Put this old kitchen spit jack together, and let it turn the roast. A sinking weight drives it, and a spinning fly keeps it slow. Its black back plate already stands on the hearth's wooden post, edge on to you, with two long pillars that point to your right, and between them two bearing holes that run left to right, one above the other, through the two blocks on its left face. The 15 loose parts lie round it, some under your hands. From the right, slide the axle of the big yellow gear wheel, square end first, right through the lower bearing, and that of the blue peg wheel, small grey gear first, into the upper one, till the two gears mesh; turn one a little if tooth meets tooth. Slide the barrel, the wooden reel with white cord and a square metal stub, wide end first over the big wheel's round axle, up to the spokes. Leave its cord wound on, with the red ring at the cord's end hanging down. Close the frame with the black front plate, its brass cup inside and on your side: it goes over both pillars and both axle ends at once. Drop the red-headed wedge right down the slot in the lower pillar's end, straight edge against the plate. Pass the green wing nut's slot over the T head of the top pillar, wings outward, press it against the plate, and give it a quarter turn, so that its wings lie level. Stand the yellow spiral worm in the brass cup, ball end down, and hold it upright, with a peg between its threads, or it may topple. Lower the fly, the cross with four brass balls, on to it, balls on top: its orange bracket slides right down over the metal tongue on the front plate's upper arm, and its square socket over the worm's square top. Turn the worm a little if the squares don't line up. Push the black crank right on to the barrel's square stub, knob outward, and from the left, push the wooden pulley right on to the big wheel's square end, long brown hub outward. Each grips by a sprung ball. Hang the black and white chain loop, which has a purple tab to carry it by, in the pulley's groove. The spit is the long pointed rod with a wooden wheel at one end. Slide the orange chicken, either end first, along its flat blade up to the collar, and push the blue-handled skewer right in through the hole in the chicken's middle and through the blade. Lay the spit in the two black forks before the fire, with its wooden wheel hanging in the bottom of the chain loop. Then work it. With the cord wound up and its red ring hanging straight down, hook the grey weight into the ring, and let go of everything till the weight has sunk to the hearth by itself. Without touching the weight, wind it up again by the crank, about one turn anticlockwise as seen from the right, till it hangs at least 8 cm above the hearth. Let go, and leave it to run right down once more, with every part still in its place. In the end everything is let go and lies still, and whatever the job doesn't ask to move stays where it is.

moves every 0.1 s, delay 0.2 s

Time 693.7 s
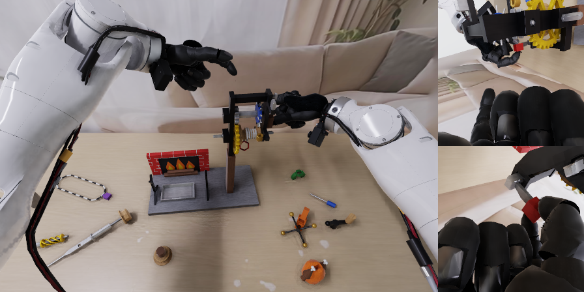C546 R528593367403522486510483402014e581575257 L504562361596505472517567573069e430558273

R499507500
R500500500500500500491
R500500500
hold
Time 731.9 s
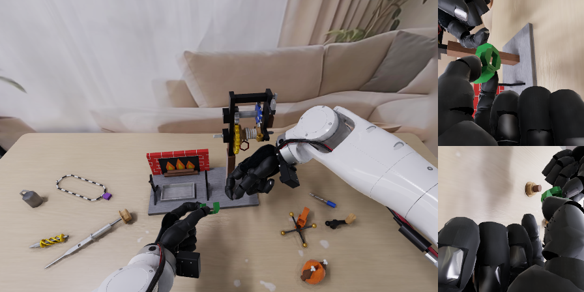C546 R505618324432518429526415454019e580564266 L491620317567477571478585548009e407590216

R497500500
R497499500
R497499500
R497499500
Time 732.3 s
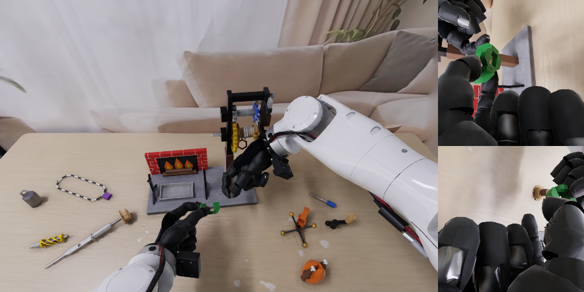C546 R506619325434520427525415454019e575562270 L491620317567477571478585548009e408590216

R497499500
R497499500
R500501496 L503502496
R504503493 L507504493
R509506487 L512506487
R513507484 L515506483
R513505482 L515506481
R511503483 L513504483
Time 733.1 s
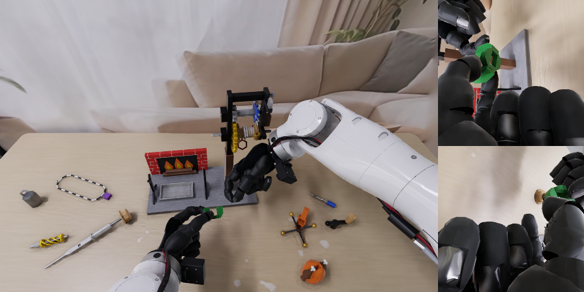C546 R509620321435520427525415454019e580563267 L494621313566477571477584548009e409591214

R509502486 L511502485
R504501492 L507500491
R501500493 L504499492
R501499492 L503497492
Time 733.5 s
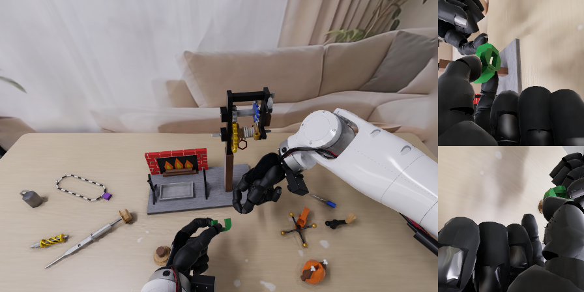C546 R513621315435520427525415454019e587565263 L498623307567478571477585548009e411592212

R503499491 L503497491
R502499492 L503498491
R501499492 L502498492
R501499492 L503498492
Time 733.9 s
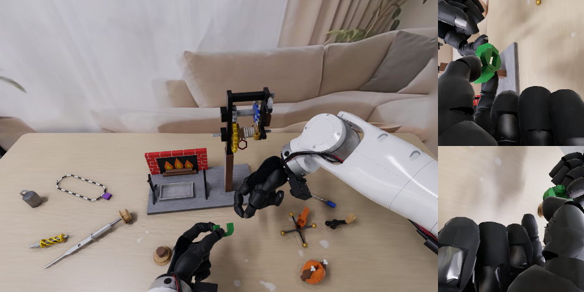C546 R513621312435520427525415454019e589565261 L499622304566478571477585548009e411592210

R501499494 L502498493
R501500497 L502499495
L501499498
hold
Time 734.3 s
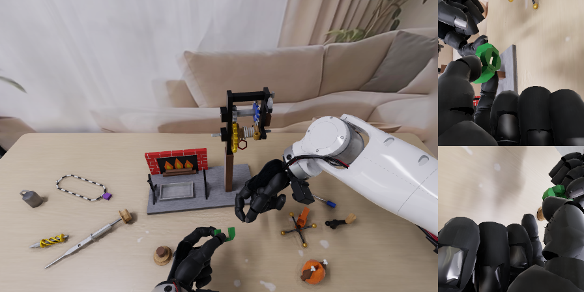C546 R514620310435520427525415454019e591565259 L500622302567478571477585548009e411592209

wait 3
R493502495500499503507
R487503491499498506507
R488503490499498505500
R491502493500499503500
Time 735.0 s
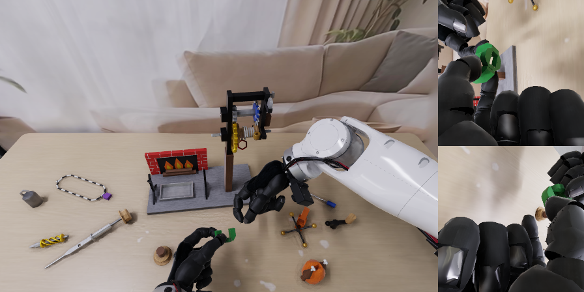C546 R511621308435517426529416455025e591566259 L500622302567478571477585548009e411592209

R493501493
R493501493500499502500
R495501495
R496502496
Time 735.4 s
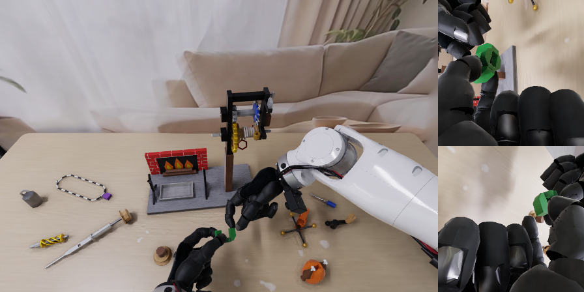C546 R508622305435515425532417455025e591568258 L500622302567477571477585548009e411592209

R494501495
R494501494
R495501494
R498502496
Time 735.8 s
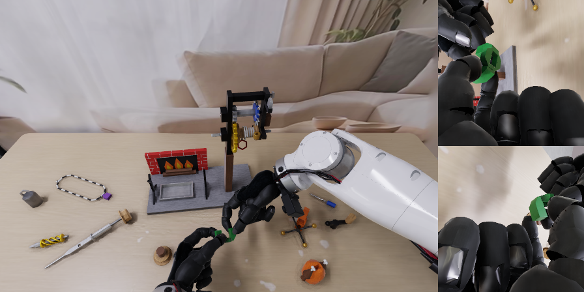C546 R506622304435514425533417455025e591569257 L500622302567477571477585548009e411592209

R500502498
R501502499
hold
hold
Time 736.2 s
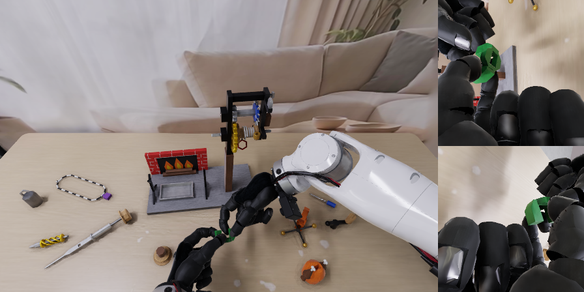C546 R506622303435514425533417455025e591569257 L500622302567477571477585548009e411592209

hold
R500501500500500500473
R500500500500500500473
hold
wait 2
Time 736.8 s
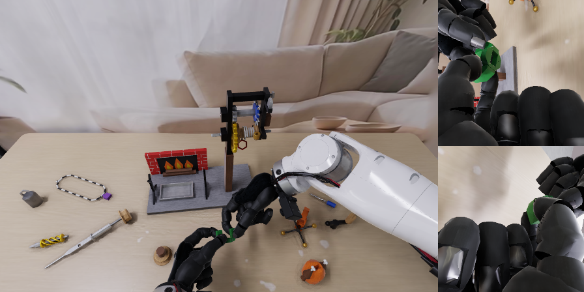C546 R505622303435514425533417455009e591569256 L500621302567477571478585548009e411592209

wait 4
L499500500500500500518
L499500500500500500518
L499500500500500500509
hold
hold
hold
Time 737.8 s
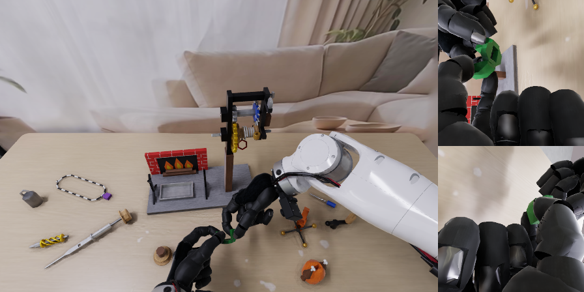C546 R506622302435514425533417456009e592569256 L499621302567477571477585548019e410592209

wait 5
R518488506507508509496 L491503489500500500540
R536476513513516517496 L481507479500500500540
R549474515515520519496 L485496485507501504526
R544472512516519520496 L493481495515501506512
